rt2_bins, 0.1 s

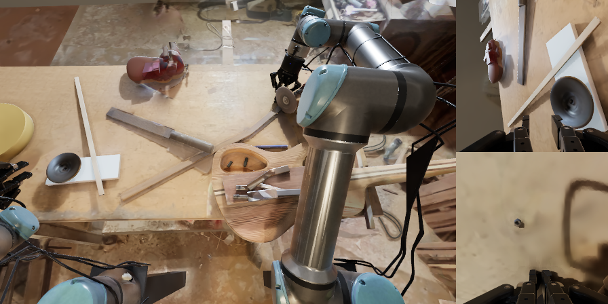R 699 -227 15, -42 24 -88, -55 -83 3, 10. L 320 552 166, 80 -18 -57, -56 13 -82, 30. Camera 77 1 757, 45 -2 -90, -1 -100 1

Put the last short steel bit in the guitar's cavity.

0 129 128 130 128 128 128 255 128 128 128 128 128 128 168
